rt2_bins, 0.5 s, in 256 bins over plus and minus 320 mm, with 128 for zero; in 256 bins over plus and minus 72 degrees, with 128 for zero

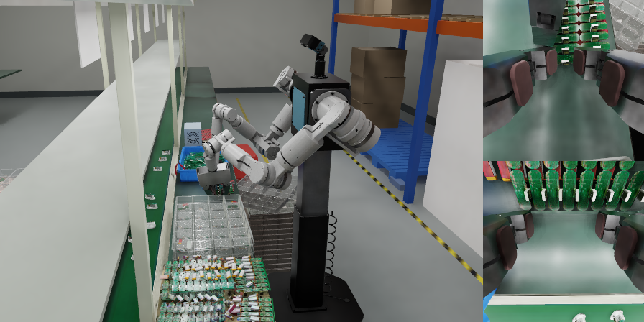R 458 -345 17, 10 0 -100, 4 100 1, 101. L 425 -244 31, -12 -63 -77, -99 3 13, 34. Camera 518 1776 955, -10 -93 -34, -99 10 0

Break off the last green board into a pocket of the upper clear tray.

0 128 128 128 128 128 128 0 128 126 126 128 128 128 181
